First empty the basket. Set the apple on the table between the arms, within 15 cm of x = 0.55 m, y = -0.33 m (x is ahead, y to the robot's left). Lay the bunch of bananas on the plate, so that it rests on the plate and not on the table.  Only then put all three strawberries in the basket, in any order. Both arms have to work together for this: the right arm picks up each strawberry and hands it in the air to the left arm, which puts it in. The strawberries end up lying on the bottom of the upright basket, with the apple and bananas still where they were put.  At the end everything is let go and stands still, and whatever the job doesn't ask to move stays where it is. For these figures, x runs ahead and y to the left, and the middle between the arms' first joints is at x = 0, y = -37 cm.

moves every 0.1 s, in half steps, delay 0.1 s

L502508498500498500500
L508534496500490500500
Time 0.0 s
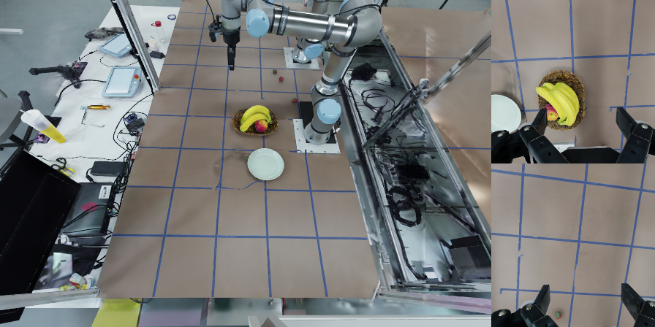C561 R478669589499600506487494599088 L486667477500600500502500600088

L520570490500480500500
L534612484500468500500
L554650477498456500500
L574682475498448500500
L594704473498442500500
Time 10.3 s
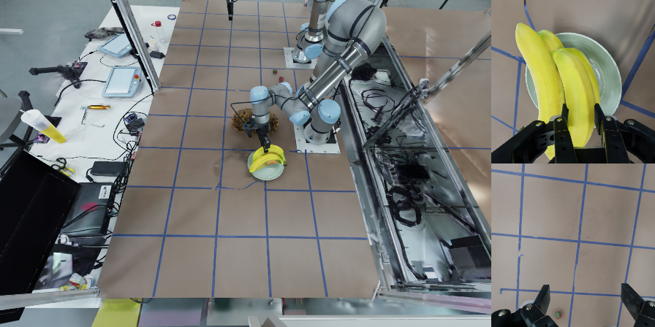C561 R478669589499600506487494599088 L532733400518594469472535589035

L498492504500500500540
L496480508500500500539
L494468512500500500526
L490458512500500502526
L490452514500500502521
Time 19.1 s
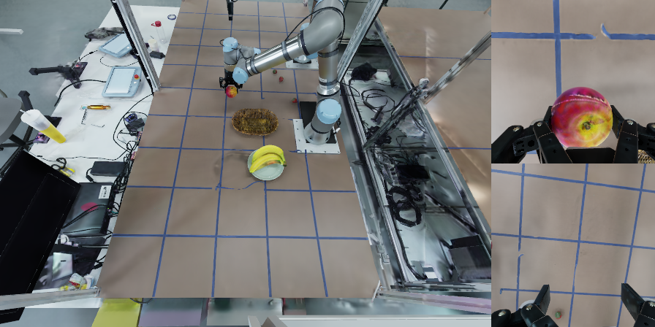C561 R478669589499600506487494599088 L482740510500600500600500502069

L498502504
hold
hold
hold
hold
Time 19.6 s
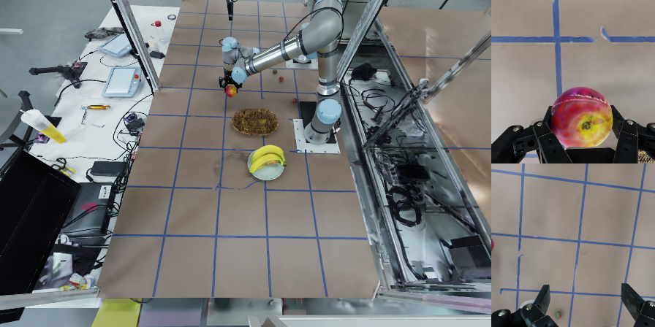C561 R478669589499600506487494599088 L482740511501600500600499501069

hold
L500512498
L500524498
L500536498
L502544498
L502548498
L502540498
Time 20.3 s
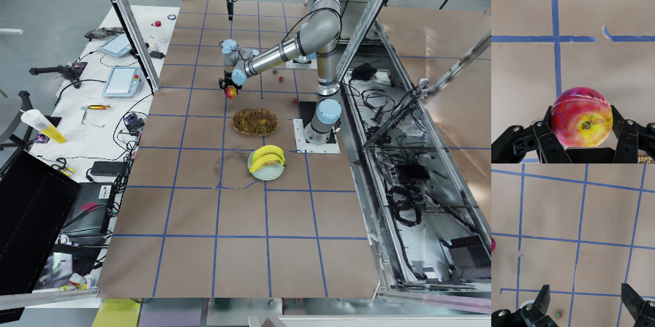C561 R478669589499600506487494599088 L482744511501600500600499501069

L502538498
L502536498
L500528500500500500518
L500522500500500500518
L500514500500500500518
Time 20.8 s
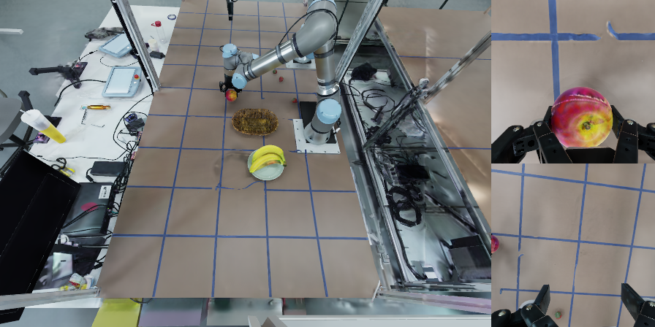C561 R478669589499600506487494599088 L482749511501600500600499501069

L500508498500500500518
L502494498500500500518
L502480498500500500506
L502468498
L500456500
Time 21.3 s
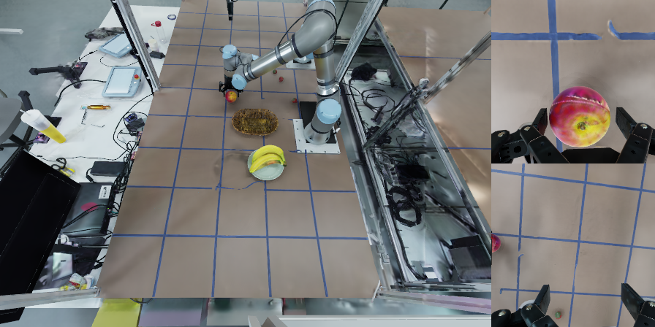C561 R478669589499600506487494599088 L482750511501600500600499501087

L498448500
L498446500
L498446500
L498446500
L498456500
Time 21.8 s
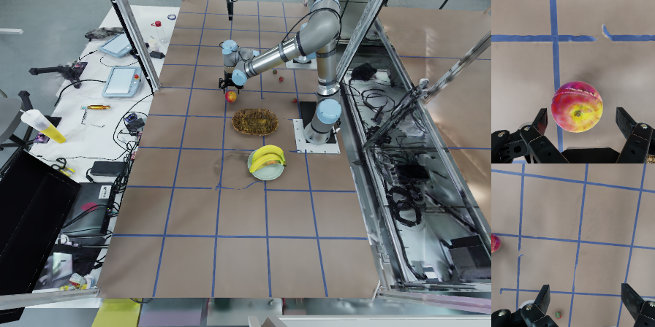C561 R478669589499600506487494599088 L482743511501600500600499501087

L498468500
L498478500
L498486500
L498490500
L498494500
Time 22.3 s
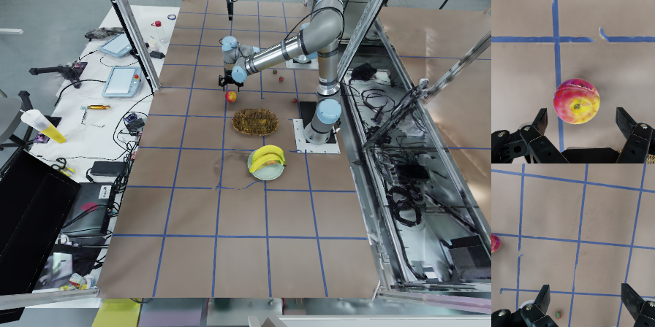C561 R478669589499600506487494599088 L482739511501600500600499501087

hold
hold
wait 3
L504498498502500500500
L518486494508502496500
L536466490520504490500
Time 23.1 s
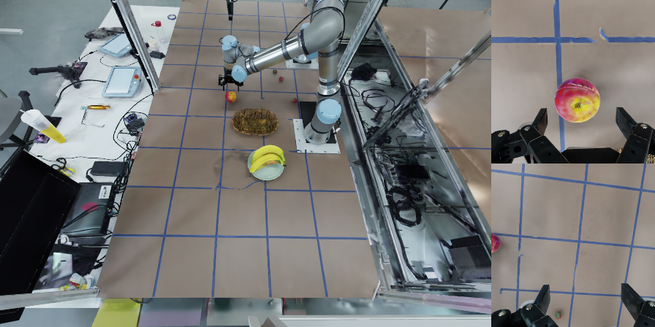C561 R478669589499600506487494599088 L482738511501600501600499501087

L560442485534506484500
L582416485548506479500
L598390487562506477500
L610366495574504479500
L614346503582502485500
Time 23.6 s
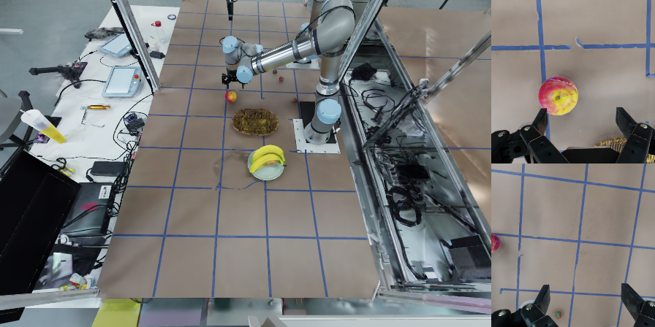C561 R478669589499600506487494599088 L491728508509598519600491498087

L610330509588498493500
L598320515590494501500
L584320517588488509500
L566328517582486515500
L550344515572482519500
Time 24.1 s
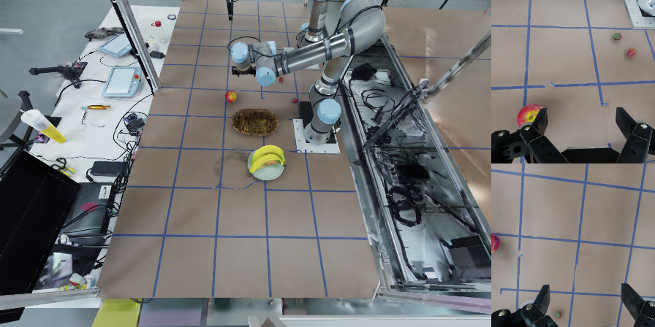C561 R478669589499600506487494599088 L507703510512579560599490494087

L534370512560484519500
L522404508544486515500
L512438504528490510500
L508466502516494506500
L504484502508496502500
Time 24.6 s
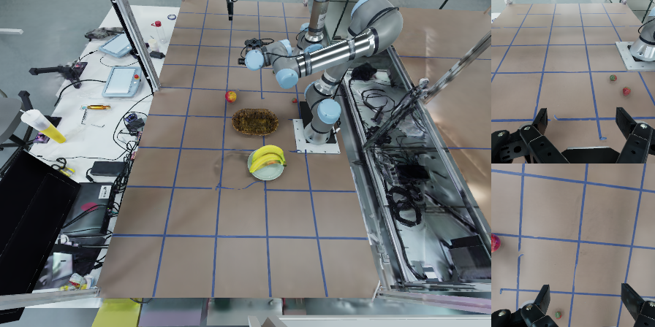C561 R478669589499600506487494599088 L512685511501559581600499500087

L502492502
L502498502
hold
R504504498
R512518496500494500500
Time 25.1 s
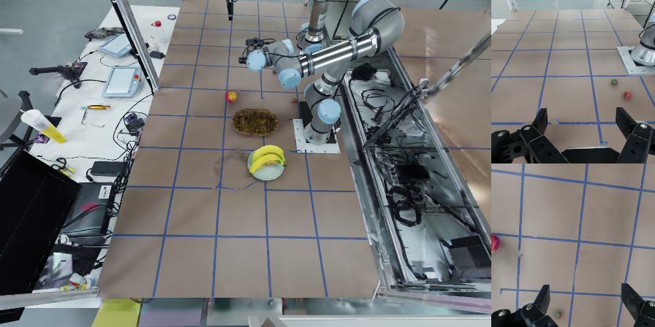C561 R478669589499600506487494599088 L512683511499557582600500501087

R528538490500490500500
R548562483498482500500
R572590477498474498500
R596616473496468498500
R620640469496460498500
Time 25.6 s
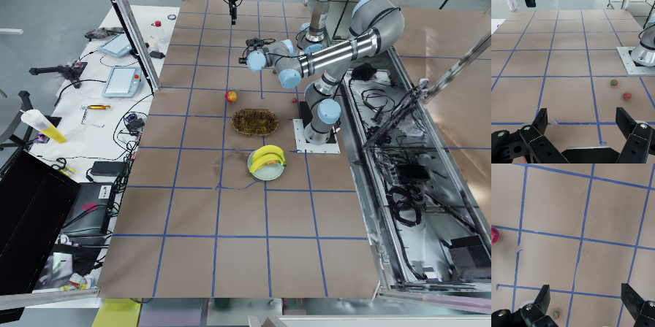C561 R483676587499600506480494598088 L512683512499557582600500501087

R642660468496456498500
R664676470496452498500
R684686472496450498500
R646644480496462498500
R656648484496460498500
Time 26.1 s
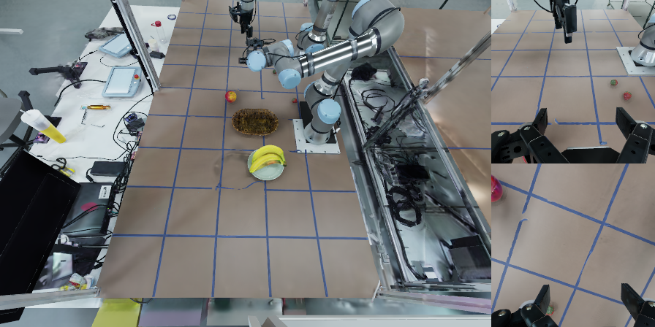C561 R507702582499600503456497590088 L512683511499557582600499501087

R666652488496460498500
R686664492496456498500
R700670496496454498500
R656630498498464500500
R652624502498466500500
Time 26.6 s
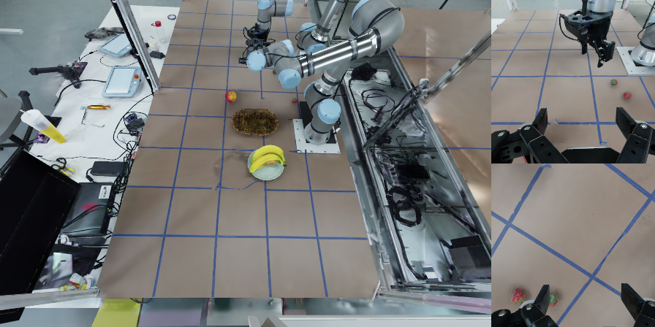C561 R530723581500600502440499580088 L512683511499557582600499501087

R644614504498470500500
R640608506498472500500
R626594507498474500500
R598572505498480500500
R564546503498486500500
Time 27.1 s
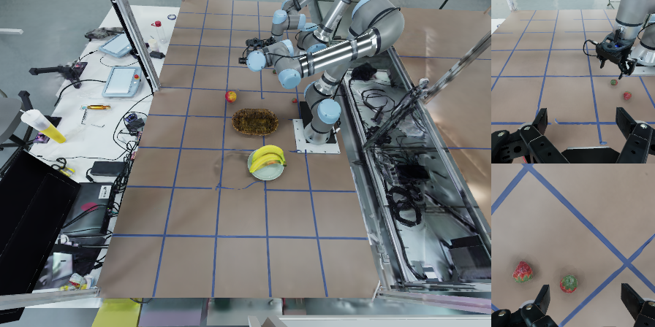C561 R553741582500600501427499569088 L512683511499557582600500501087

R538528502498492500500
R520514502
R510506500
R504504500
hold
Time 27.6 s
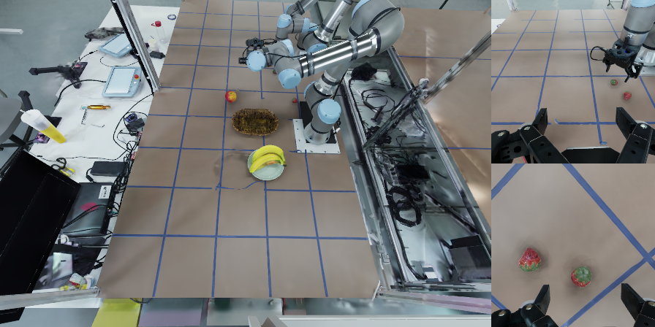C561 R557745582500600500425500566088 L512683511499557582600500501087

hold
hold
hold
hold
R500512500500500500466
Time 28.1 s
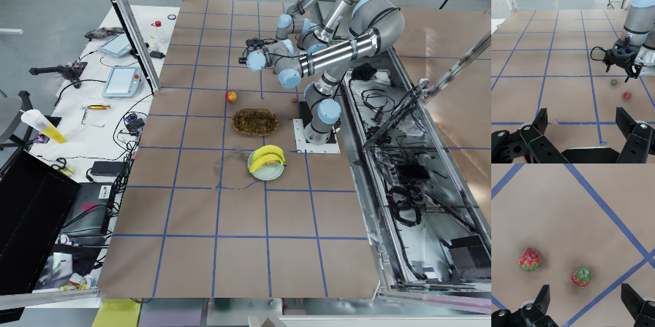C561 R557745582500600500425500566088 L512683511499557582600500501087

R502522502500500500466
R502534502500500500466
R504540502
R504542502500500500477
R504540502500500500493
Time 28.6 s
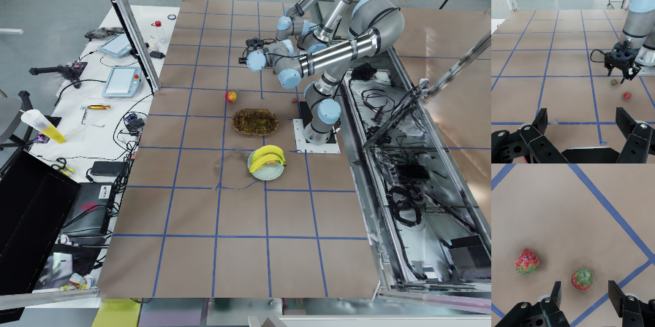C561 R558748582500600500425500566058 L512683511499557582600500501087

R502532502
R502528500
R502526500
R500522500
R500518500500500500460
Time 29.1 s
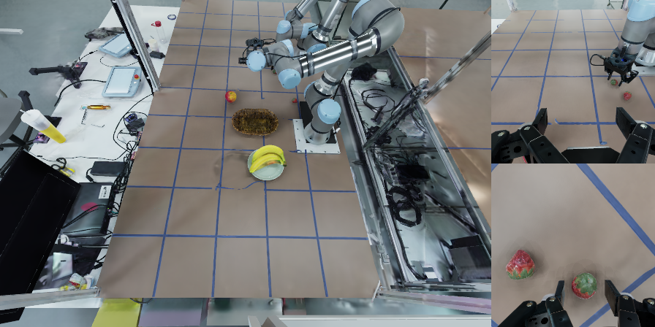C561 R558753582500600500425500566054 L512683511499557582600500501087

R500512500500500500460
R500508500500500500460
R500504500
R500502500500500500460
R500502500500500500471
